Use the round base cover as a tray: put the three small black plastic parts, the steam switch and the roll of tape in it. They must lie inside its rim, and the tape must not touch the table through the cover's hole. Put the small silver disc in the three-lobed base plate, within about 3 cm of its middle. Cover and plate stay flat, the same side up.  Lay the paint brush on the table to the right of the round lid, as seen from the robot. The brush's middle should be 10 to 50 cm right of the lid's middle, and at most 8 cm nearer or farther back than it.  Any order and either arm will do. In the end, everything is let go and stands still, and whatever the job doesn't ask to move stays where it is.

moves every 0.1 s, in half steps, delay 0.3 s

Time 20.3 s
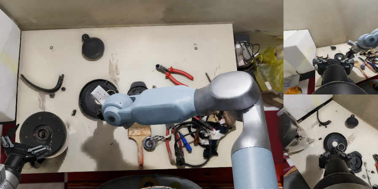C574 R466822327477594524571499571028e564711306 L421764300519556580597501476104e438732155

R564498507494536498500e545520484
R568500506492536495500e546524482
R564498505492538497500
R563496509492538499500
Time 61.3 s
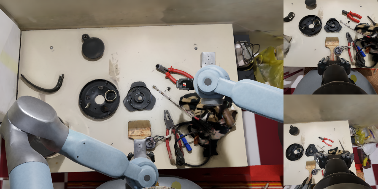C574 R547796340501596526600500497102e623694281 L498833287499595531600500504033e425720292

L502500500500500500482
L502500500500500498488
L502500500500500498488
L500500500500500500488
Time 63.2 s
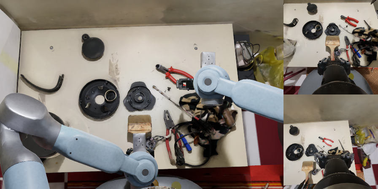C574 R547796340501596526600500497102e623694281 L498821292500595530600500499020e419713294

L490482577502518500490
L490484577502516500490
L490486579502516500490
L490488579502518500490
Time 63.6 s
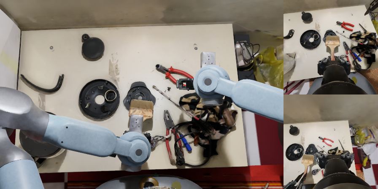C574 R547796340501596526600500497102e623694281 L496817306505595530599499485020e414704295

L488490579502518500490e480480494
L488492579502518500490e483488493
L488494579502516500490
L488494579502516500490
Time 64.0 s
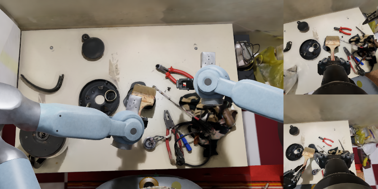C574 R547796340501596526600500497102e623694281 L495815320509595529596500471020e411697295

L487496581502518500490
L486500579502518500490
L486502579502518502490e509488507
L488502579502518502490
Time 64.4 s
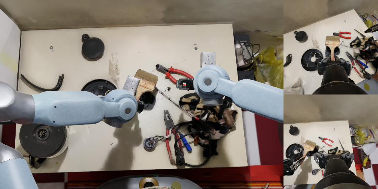C574 R547796340501596526600500497102e623694281 L493814334514595528591499458020e409694295

L490502579500516500490
L488502579500516500490
L483502581502518500490
L486502579502518500490e544468526
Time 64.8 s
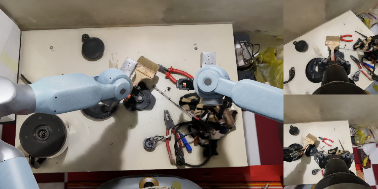C574 R547796340501596526600500497102e623694281 L492815349518595525584499445020e412691297

L484502579502518502490e554466528
L481504583504518504490
L479508583502516502490
L484522573502516502490
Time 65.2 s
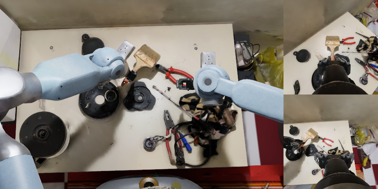C574 R547796340501596526600500497102e623694281 L491815362522595522575498434020e418688301

L484536569502514502490e563524517
L489528539500506500490e545516512
L486532527502502502490
L493538517502504502490
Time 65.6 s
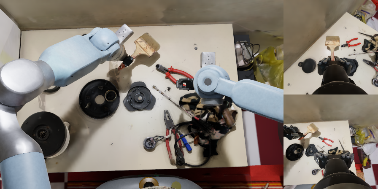C574 R547796340501596526600500497102e623694281 L489819376524595520566499425020e428689304

L501544512
L499526510
L497520508
L500522504
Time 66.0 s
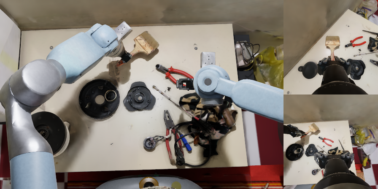C574 R547796340501596526600500497102e623694281 L488826380524595520564500423020e435694306

L502524498
L502520500
L500514502
L502512500
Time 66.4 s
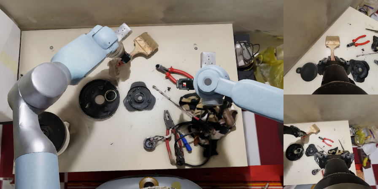C574 R547796340501596526600500497102e623694281 L487830380524595520565500424020e437698305

L502512500500502498490
L504514500
L500514502
L502506500500500500514
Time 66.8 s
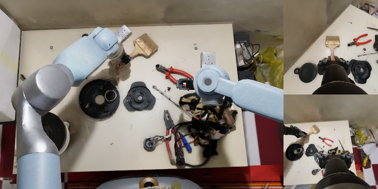C574 R547796340501596526600500497102e623694281 L487832381524595520564500423020e439700305

L502502500500500500512
L502500500500500500510
hold
hold
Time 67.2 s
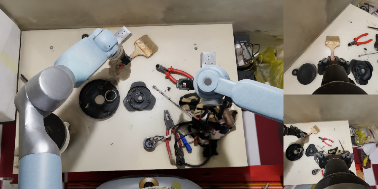C574 R547796340501596526600500497102e623694281 L487834381524595520564500423029e440702305

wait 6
L498464500
L498428500
L485400509500498500514
L475398508498496502514
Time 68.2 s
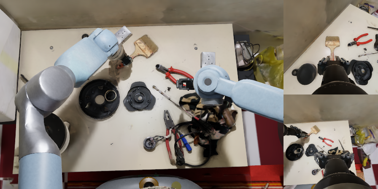C574 R547796340501596526600500497102e623694281 L487833380524595519564500423031e438698305

L459408509498494502530
L453416512498494502523
L445422512498492502535
L447422512498492502525
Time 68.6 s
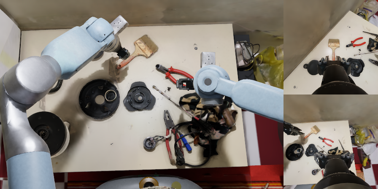C574 R547796340501596526600500497102e623694281 L482814382522596519566500425049e430685305

L447424510498492502535
L449426510498492502524
L469456506498496502515e494458496
L490484503e506478500
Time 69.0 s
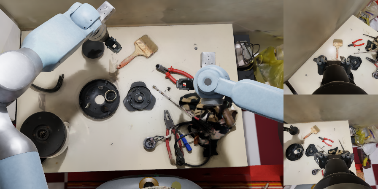C574 R547796340501596526600500497102e623694281 L471799384519596519571500429089e424675304

hold
hold
hold
hold
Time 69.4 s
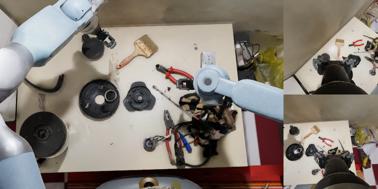C574 R547796340501596526600500497102e623694281 L467793385518597518572500431103e422669303

hold
hold
hold
hold
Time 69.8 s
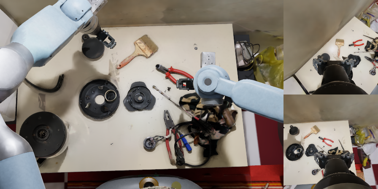C574 R547796340501596526600500497102e623694281 L467793385518597518572500431103e422669303

hold
hold
hold
hold
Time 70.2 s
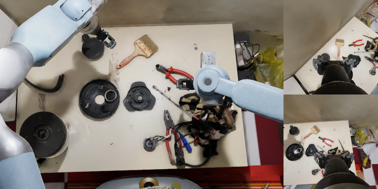C574 R547796340501596526600500497102e623694281 L467793385518597518572500431103e422669303

hold
hold
hold
hold
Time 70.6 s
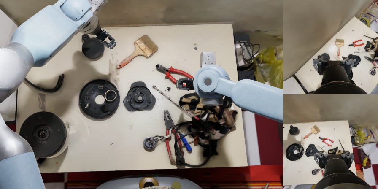C574 R547796340501596526600500497102e623694281 L467793385518597518572500431103e422669303

done
